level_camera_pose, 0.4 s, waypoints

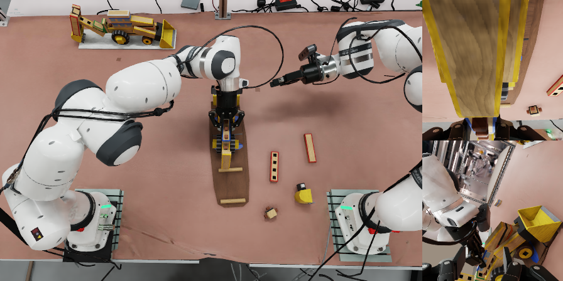R 223 876 523, -97 12 -22, 4 94 35, 53. L 35 930 337, 0 71 -70, 100 -1 -2, 32. Camera 1057, -2 95 31, 100 3 0
R556719381403512478504594535053 L509732334500571430600499498032

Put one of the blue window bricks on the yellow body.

L509732334499571430600499497000
